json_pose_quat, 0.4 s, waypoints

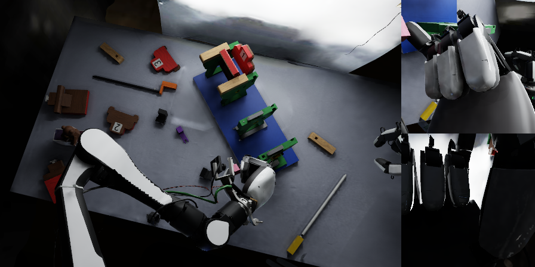R 446 -356 144, -11 77 -63, -95 -27 -16, 25, tips 44 100 71, 47 48 76, 26 78 11, 41 75 -2, 54 74 -18. L 315 -13 106, 12 23 -97, 61 -79 -11, 14, tips 40 -91 73, 40 -50 76, 23 -72 15, 36 -75 1, 52 -72 -12. Camera 174 47 985, 24 6 -97, 25 -97 0
{"right": {"position": [0.446, -0.356, 0.144], "rotation": [0.316, -0.739, 0.517, 0.294], "gripper": 0.025, "thumb": [0.044, 0.100, 0.071], "index": [0.047, 0.048, 0.076], "middle": [0.026, 0.078, 0.011], "ring": [0.041, 0.075, -0.002], "little": [0.054, 0.074, -0.018]}, "left": {"position": [0.315, -0.013, 0.106], "rotation": [0.089, -0.941, -0.313, -0.092], "gripper": 0.014, "thumb": [0.040, -0.091, 0.073], "index": [0.040, -0.050, 0.076], "middle": [0.023, -0.072, 0.015], "ring": [0.036, -0.075, 0.001], "little": [0.052, -0.072, -0.012]}}

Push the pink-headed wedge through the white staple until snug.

{"right": {"position": [0.446, -0.356, 0.143], "rotation": [0.316, -0.740, 0.516, 0.295], "gripper": 0.031, "thumb": [0.044, 0.099, 0.070]}, "left": {"position": [0.300, -0.124, 0.053], "rotation": [0.098, -0.898, -0.335, -0.266], "gripper": 0.000}}
